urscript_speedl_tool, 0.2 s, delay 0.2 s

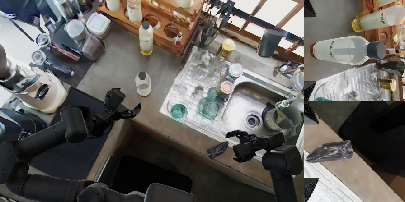R 374 1151 18, -35 93 -12, -30 1 95, 95. L -88 1050 243, 44 67 61, 81 0 -59, 108. Camera 1253, 0 98 20, 100 0 0

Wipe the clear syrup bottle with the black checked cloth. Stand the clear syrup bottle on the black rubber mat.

speedl(in_tool([0.002, 0.001, 0.007, 0.01, -0.01, -0.09]), a=5) # right
rq_move(30) # right
speedl(in_tool([0.000, 0.000, 0.000, 0.00, 0.00, 0.00]), a=5) # left
rq_move(0) # left
